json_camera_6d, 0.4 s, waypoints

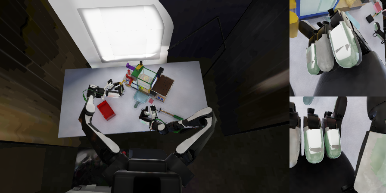R 40 82 1155, 38 -50 78, 81 -22 -54, 37, tips 44 108 75, 49 45 80, 24 79 11, 36 79 -5, 51 78 -21. L -196 -99 1225, 36 -57 74, 83 56 3, 17, tips 21 -97 66, 22 -51 69, 16 -78 7, 32 -76 -5, 50 -74 -17. Camera 1191, 1 -35 -94
{"right": {"position": [0.040, 0.082, 1.155], "rotation": [-0.445, -0.836, -0.321, 0.812, -0.225, -0.539], "gripper": 0.037, "thumb": [0.044, 0.108, 0.075], "index": [0.049, 0.045, 0.080], "middle": [0.024, 0.079, 0.011], "ring": [0.036, 0.079, -0.005], "little": [0.051, 0.078, -0.021]}, "left": {"position": [-0.196, -0.099, 1.225], "rotation": [0.432, -0.599, -0.674, 0.827, 0.561, 0.031], "gripper": 0.017, "thumb": [0.021, -0.097, 0.066], "index": [0.022, -0.051, 0.069], "middle": [0.016, -0.078, 0.007], "ring": [0.032, -0.076, -0.005], "little": [0.050, -0.074, -0.017]}}

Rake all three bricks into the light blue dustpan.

{"right": {"position": [0.074, 0.080, 1.154], "rotation": [-0.567, -0.777, -0.275, 0.800, -0.439, -0.408], "gripper": 0.044, "thumb": [0.044, 0.106, 0.074], "index": [0.049, 0.046, 0.080], "middle": [0.024, 0.079, 0.011], "ring": [0.036, 0.079, -0.005], "little": [0.051, 0.078, -0.021]}, "left": {"position": [-0.207, -0.106, 1.227], "rotation": [0.442, -0.602, -0.665, 0.843, 0.533, 0.077], "gripper": 0.000, "thumb": [0.021, -0.097, 0.066], "index": [0.022, -0.051, 0.069], "middle": [0.016, -0.078, 0.007], "ring": [0.032, -0.076, -0.005], "little": [0.050, -0.074, -0.017]}}
